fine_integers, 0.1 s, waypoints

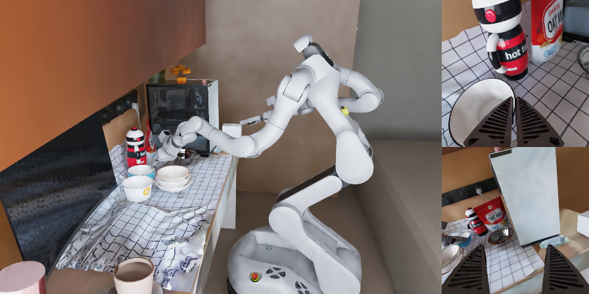R 342 -253 229, 93 3 -37, -8 -96 -28, 119. L 718 126 72, 68 -24 -70, -50 -85 -19, 5. Base. Camera -196 1767 850, 30 -89 -34, -95 -32 0
34246,-25268,22871,-24333,3413,-16357,11879,71802,12586,7175,27315,-8574,12121,512,0,0,0

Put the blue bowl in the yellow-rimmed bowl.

34253,-25268,22873,-24332,3414,-16358,11879,71894,12615,7246,27389,-8560,12202,0,-18,12,-4
